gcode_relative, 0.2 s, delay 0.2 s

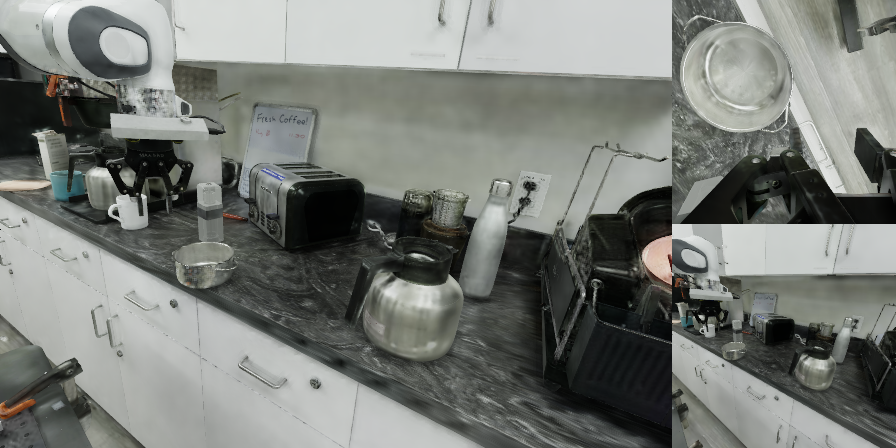R 380 165 158, -1 2 -100, -96 27 2, 44. Camera 128 -471 379, 74 58 -35, 64 -76 9

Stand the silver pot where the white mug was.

G91 G1 X-0.5 Y1.9 Z0.9 A-0.2 B0.0 C0.1 S43.9
